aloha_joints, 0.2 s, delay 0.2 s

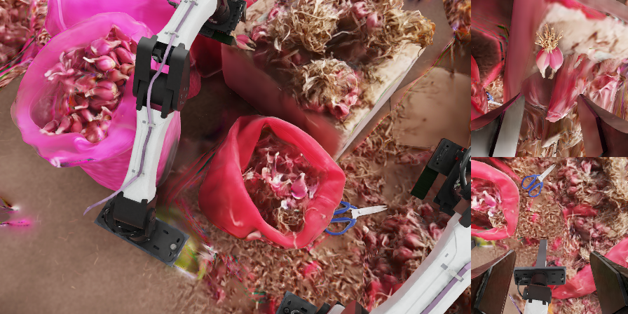R joints -12 85 109 -87 -4 -9, 272 -278 618, 47 -2 -88, -2 -100 1, 87. L joints 9 143 129 -59 1 -87, 551 282 355, 29 3 -96, 95 11 29, 60. Camera -68 -54 1385, 29 16 -94, 48 -88 0
[0.163, 2.503, 2.254, -1.033, 0.018, -1.526, 0.68, -0.205, 1.480, 1.907, -1.514, -0.078, -0.164, 1.00]

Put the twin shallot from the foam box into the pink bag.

[0.164, 2.571, 2.249, -0.965, 0.026, -1.492, 0.75, -0.205, 1.480, 1.907, -1.514, -0.078, -0.164, 1.00]
